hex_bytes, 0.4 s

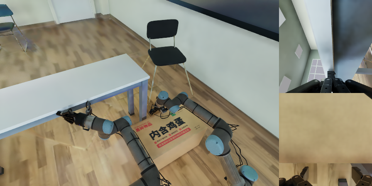R 150 1154 945, -13 97 22, -86 0 -50, 87. L -470 714 577, -97 -14 21, -14 99 3, 1. Camera 1442, 0 69 72, 100 0 0

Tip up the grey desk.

80B7FD83280080080001281B801822800800800FED
